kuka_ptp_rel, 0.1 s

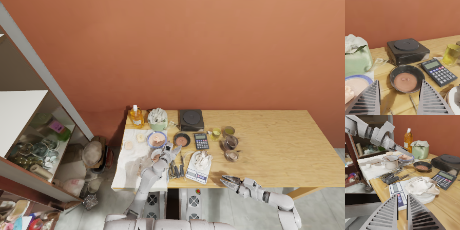R joints -149 -43 58 -119 42 -8 68, 312 -321 176, 51 72 -47, 82 -57 0, 20. L joints 82 6 23 -135 -25 74 23, 578 -8 143, 81 -30 -50, -34 -94 0, 89. Camera -44 -5 1241, 64 2 -77, 2 -100 0

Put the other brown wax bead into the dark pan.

END
